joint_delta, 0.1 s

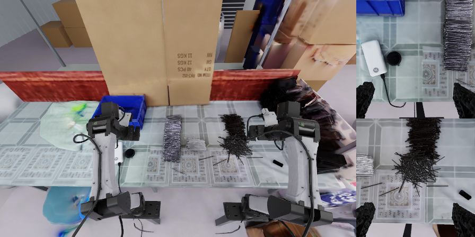R joints -13 76 99 -84 -6 -11, 273 -313 307, 49 1 -87, 1 -100 -1, 94. L joints 12 77 98 -84 7 11, 274 315 293, 45 -3 -89, -1 -100 2, 94. Camera -113 57 877, 65 2 -76, 2 -100 -2

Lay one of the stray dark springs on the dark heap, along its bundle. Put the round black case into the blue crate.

R526498480510513556460 L498499479518487465500
